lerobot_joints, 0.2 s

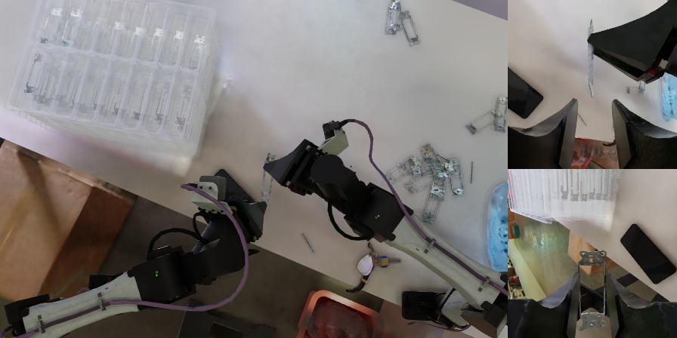R joints 54 104 97 -26 5 73, 295 47 266, 55 62 -55, -8 -62 -78, 29. L joints -67 74 75 -36 -37 -61, 212 90 302, 80 -38 -46, -7 -83 55, 36. Camera 131 84 1143, 18 1 -98, 4 -100 0
{"right_j1.pos": 54.4, "right_j2.pos": 104.3, "right_j3.pos": 96.6, "right_j4.pos": -26.0, "right_j5.pos": 5.0, "right_j6.pos": 72.8, "right_grip.pos": 33, "left_j1.pos": -67.4, "left_j2.pos": 73.9, "left_j3.pos": 74.8, "left_j4.pos": -36.0, "left_j5.pos": -36.6, "left_j6.pos": -61.2, "left_grip.pos": 42}

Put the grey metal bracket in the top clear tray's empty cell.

{"right_j1.pos": 54.3, "right_j2.pos": 104.0, "right_j3.pos": 97.1, "right_j4.pos": -24.3, "right_j5.pos": 4.1, "right_j6.pos": 73.2, "right_grip.pos": 15, "left_j1.pos": -67.4, "left_j2.pos": 74.0, "left_j3.pos": 74.6, "left_j4.pos": -35.8, "left_j5.pos": -37.2, "left_j6.pos": -61.5, "left_grip.pos": 41}
